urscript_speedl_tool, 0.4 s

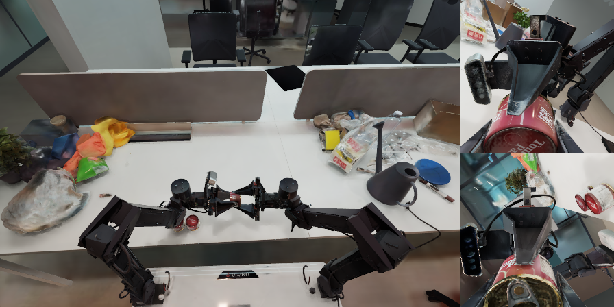R 24 655 348, -99 9 8, 3 86 -52, 52. L 16 656 348, 100 1 4, 4 -51 -86, 52. Camera 835, 1 76 65, 100 -1 0

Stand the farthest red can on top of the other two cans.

speedl(in_tool([-0.002, 0.001, 0.000, -0.01, -0.02, -0.01]), a=5) # right
rq_move(52) # right
speedl(in_tool([0.002, -0.001, 0.000, 0.00, 0.00, -0.01]), a=5) # left
rq_move(222) # left
